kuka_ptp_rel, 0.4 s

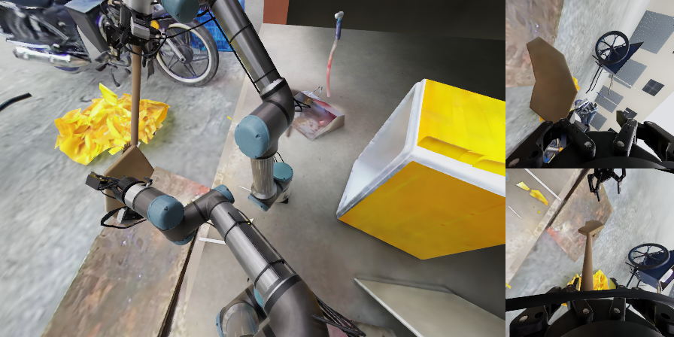R joints 60 -84 40 -70 -69 34, 563 -312 884, 52 11 -85, 71 49 50, 68. L joints 46 -100 119 -183 -68 53, 567 33 701, 90 -35 -25, 38 41 83, 87. Camera 63 264 1239, 8 -53 -85, -99 -16 0

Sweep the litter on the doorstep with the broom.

R: PTP_REL {A1 -0.59, A2 0.31, A3 1.50, A4 2.41, A5 2.16, A6 7.55}
R: GRIP(27.9)
L: PTP_REL {A1 -1.28, A2 1.92, A3 -0.21, A4 -4.24, A5 0.57, A6 3.95}
